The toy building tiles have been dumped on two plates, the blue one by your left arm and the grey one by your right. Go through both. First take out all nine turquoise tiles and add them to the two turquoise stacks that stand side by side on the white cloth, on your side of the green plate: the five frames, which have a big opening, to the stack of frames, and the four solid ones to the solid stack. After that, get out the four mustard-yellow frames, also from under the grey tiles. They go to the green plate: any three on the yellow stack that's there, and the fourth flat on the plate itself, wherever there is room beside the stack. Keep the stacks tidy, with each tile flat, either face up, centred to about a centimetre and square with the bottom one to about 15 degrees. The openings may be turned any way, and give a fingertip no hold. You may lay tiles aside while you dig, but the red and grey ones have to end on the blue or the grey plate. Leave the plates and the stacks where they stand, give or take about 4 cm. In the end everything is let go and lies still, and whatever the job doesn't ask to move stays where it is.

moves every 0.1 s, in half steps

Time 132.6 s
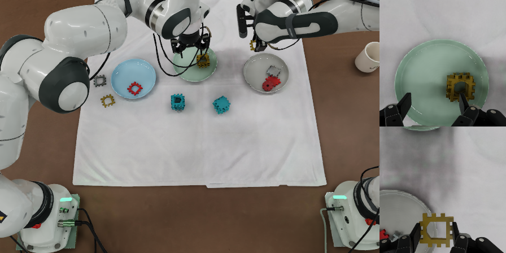C570 R561738426502600504493496600050e618617336 L496740415506600501599494511075e416629331

R372468470492502502490 L316484387496482508500
R332472466490500502490 L288488375496478508500
R303478461490500502490 L266490367498476508500
R294490463492500504490 L256492363498474508500
R296500469492500504490 L256492361500474508500
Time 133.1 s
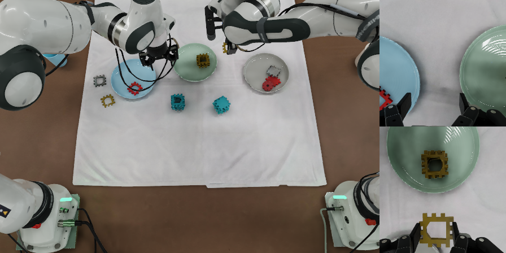C570 R534733420501600503492497600050e607621335 L468740403504600499598496520075e404610324

R340512482492500502490 L260496359500476508500
R382518492492502502490 L264500361500478506500
R438516507494502500490 L270506361500478504500
R478508514 L272510363500480504500
R500498514 L312512381500484504500
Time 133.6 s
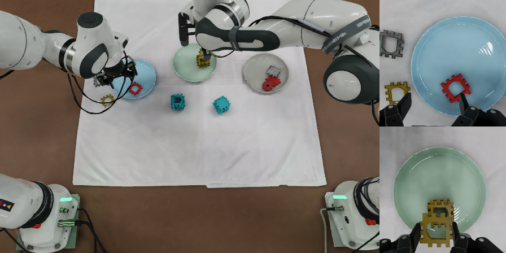C570 R510737416500600502492498600050e595635337 L426744384501600499594499534075e390595310

R508490510 L353510398500486504500
R506486504 L413502423500492502500
R504486500 L455494443
R502490498 L477490458
R498496496 L483488464
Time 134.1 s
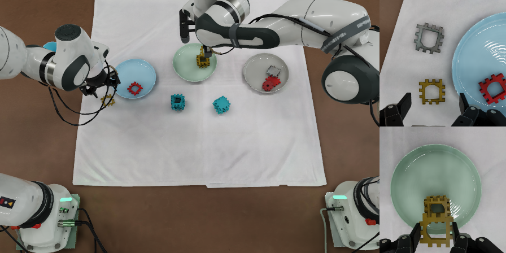C570 R512735418501600501494499600050e595636337 L413746377500600499593500537075e385592305

R496500494 L483490464
R496502494 L483490464
R498504496 L483490464
L484492470
L488494478
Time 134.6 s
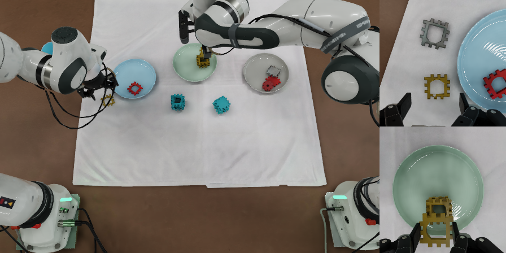C570 R511736417501600500493500600050e594637337 L412745374500600499593500538075e385591303

L494498488
L500502496
L502506502
L504506504
L502506506
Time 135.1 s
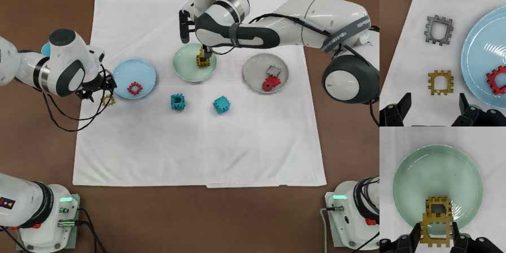C570 R511736417501600500493500600050e595637337 L411744372500600499593500538075e384590300

L502506506
L502506506
L502506506
L502506506
L502506506
L502506506
L502504504
L502502504
hold
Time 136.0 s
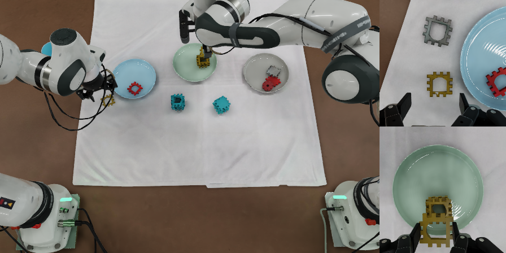C570 R511736417501600500493500600050e595637337 L411745373500600499593500538075e385591302

hold
hold
hold
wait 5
R488516500496500506490 L502524498500500500488
R478534498490500512490 L506550500498500500488
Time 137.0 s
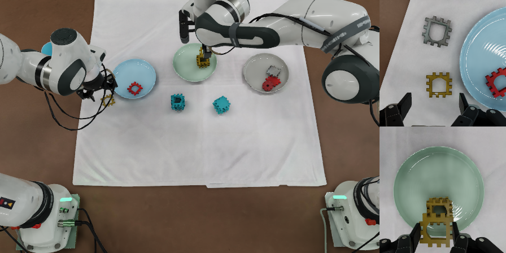C570 R511736417500600500493500600050e595637337 L411745373500600499593500538074e385591302

R480546500492500512490 L506562500498500500489
R486554506494500508490 L506568498
R490546508496500506490 L506558502
R490536508 L506544506
R490518508 L504530508
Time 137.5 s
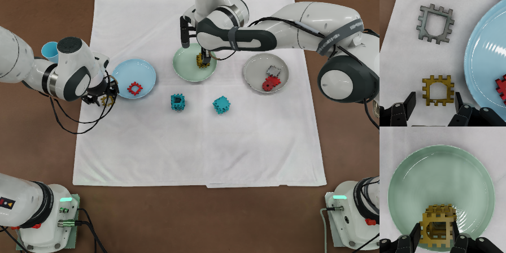C570 R510745416496600496493504600050e595641339 L412755372501600498593500538063e387595310

R490506508 L504520508
R492498508 L502512506
R492496506 L502508504
R492498506 L500506504
R494498506 L500504504
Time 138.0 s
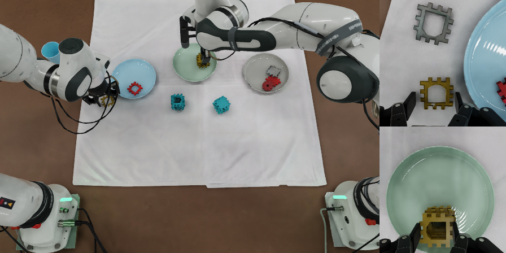C570 R509745417495600496493504600050e594642340 L412756372501600498592500538063e387596312

R496500504 L500506504
R498502502 L502506504
L502504502500500502467
L500502502500500502467
R502502498500500498520 L500496502500500502468
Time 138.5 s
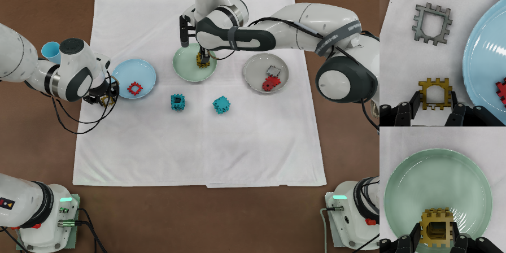C570 R508745417494600495493504600050e594644340 L412757373501600498593500538050e388596312

R502504498500500498520 L498492502500500502480
R502500498500500498520 L498480500500500502480
R502498498500500498513 L498468498500500502480
R502488498 L496454496
R502478498 L496442494
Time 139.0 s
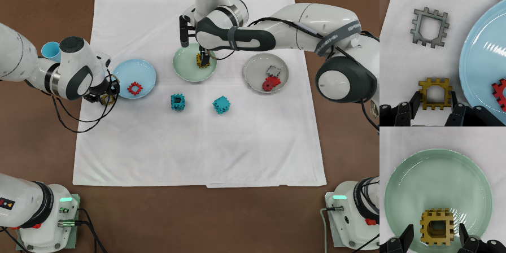C570 R508745417494600495493504600070e594644340 L413756374501600499593500538050e388596312

R502462498 L514434500
R504450498 L534432508
R526448492500502496500 L588434531
R546450487502504496500 L635436552500498500490
R600450473502510494500 L671446568
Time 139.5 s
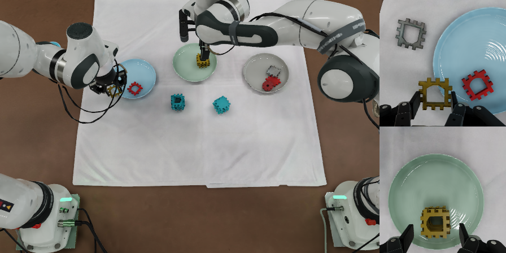C570 R509739419494600496493504600070e596640339 L425745380501600500593499538050e390595308

R649450458500516492500 L687458579498496502490
R687452447502520492500 L687478585
R709454435502524492500 L685494593498496504490
R717460425504526492500 L681508597
R717468417504528490500 L681512601
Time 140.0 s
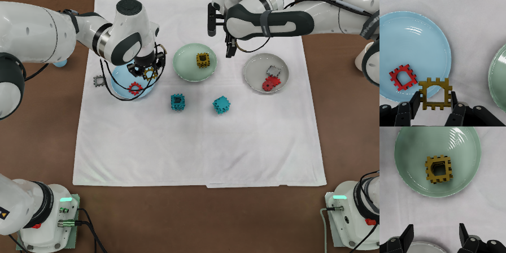C570 R536732416495600496503504600070e611620335 L460738394501600500592499539050e402603316

R713478415506528490500 L683518601498496504490
R707484417506528492500 L685520603498496504490
R707492421506528492500 L651526588
R707498425506528492500 L615532574
R673504436506522494500 L563526553
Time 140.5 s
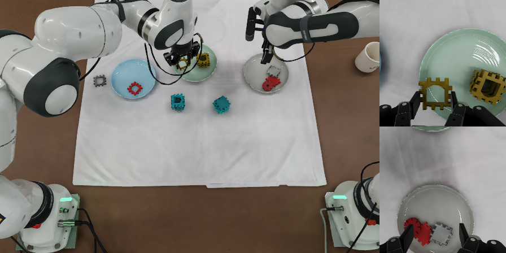C570 R570731408498600497517503598070e624603324 L490743407501600500592499540050e416623327

R637508444506518496500 L523512536
R587504455506512496500 L502498524
R549500465506506498500 L492486516
R528494472506504498500 L490480510
R522492476506504498500 L490482508
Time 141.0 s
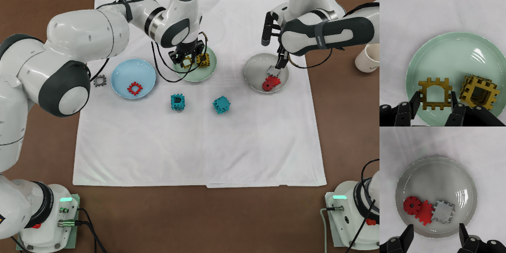C570 R581733404499600498522502598070e627599319 L493745410500600500592500540050e419629329

R522492478504504498500 L492486506
R522492478 L494492502
R522492476 L496496498
R520496476 L500498494
R514502478 L502500492
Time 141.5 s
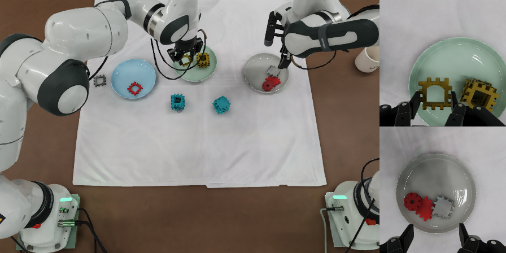C570 R583731403500600500523500597070e628598316 L492744411499600500591501541050e418629330

R506506486 L502500494
R498508494 L500500494
R494506500
R494504504
R494504506 L496500498
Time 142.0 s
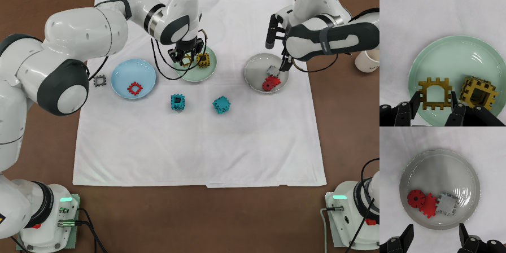C570 R584731401500600500523500597070e628597314 L492744411499600499591501541050e418629330

R496504506
R496504506
R496504506
R496504506
R496504506
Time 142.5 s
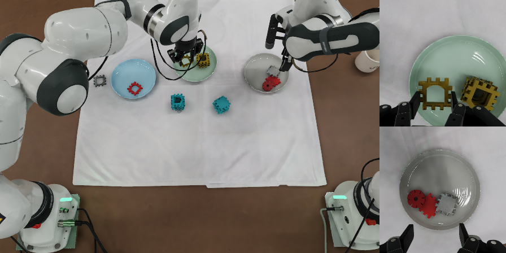C570 R584731401500600500524500597070e628597314 L492744411499600499591501541050e418629330

R496504506
R496504506
R498502506
R498502504
hold
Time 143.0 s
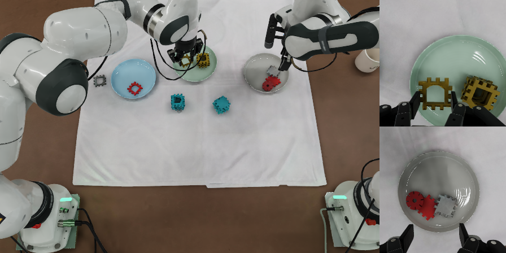C570 R583732402500600500524500597070e628597315 L492743410499600499591501541050e418628329

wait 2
R502498498
R502498498
R502498498 L496516514
R502498498 L488532528502498502490
R502498498 L490546526
R502498498 L494558524
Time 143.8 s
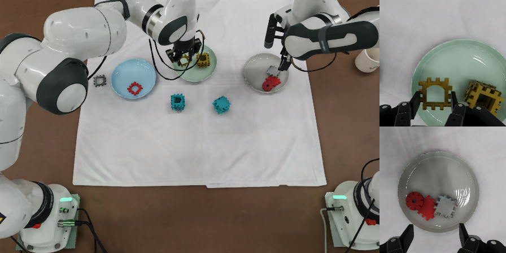C570 R583732402500600500524500597070e628597316 L490746412499600500591501541050e418629330

R502498498 L502556518
R502498498 L506548516
R502498498 L508530516
R502498498 L508516518
R502498498 L510508518
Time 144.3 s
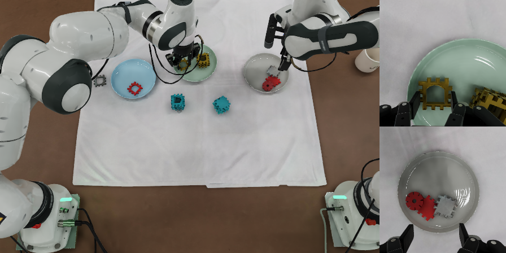C570 R583732402500600500524500597070e628597316 L489752412499600499591501542050e418632332

R502498498 L510506518
R502498498 L508508516
R502498498 L506510514
L504510510
L504506504
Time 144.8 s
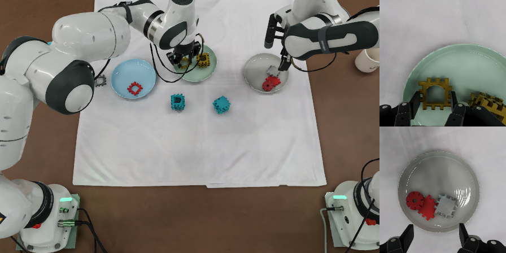C570 R583732402500600499524501597070e628597316 L490753414499600500591501542050e419634332

hold
L500496496
L498498496498500500514
L496500498498500500511
L496500498498500500511
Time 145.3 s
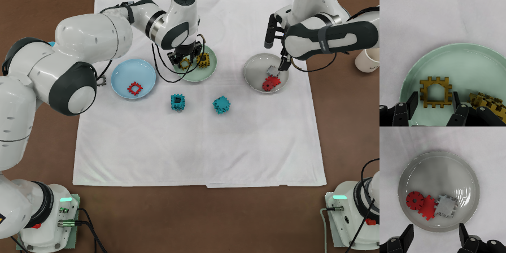C570 R583732402500600499524501597070e628597315 L490753414498600500591501541059e420635332

L496498498
L498488498
L498480498
L498464496
L496452496
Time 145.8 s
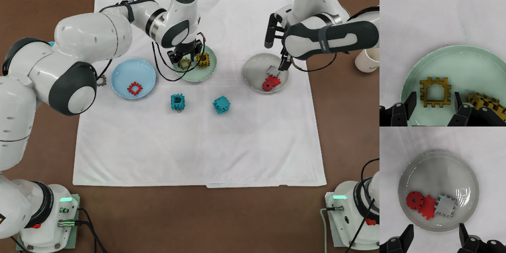C570 R583732402500600500524500597070e628597315 L491751415498600500591502542061e419634332

L474452488500502500514
L450454481500504498514
L388462466498510500513
L333468452498516498500
L289474441498520498500
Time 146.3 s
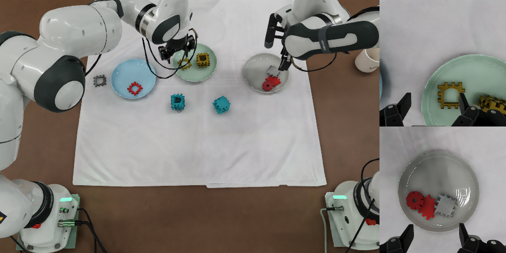C570 R583732402500600500524500597070e628597315 L479746415497600501592502539075e414626330

L267474429498522498500
L263476419498524498500
L269478411500524498500
L279482409500524496500
L285486409502524496500
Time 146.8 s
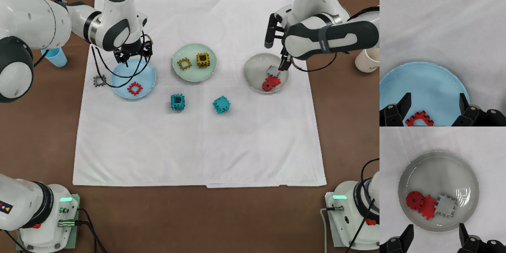C570 R583732402500600500524500597070e628597315 L438745409497600500596503527075e396608324

L287492413502524496500
L289496415502524496500
L331500426502518496500
L373502436502514496500
L435498449502510496500
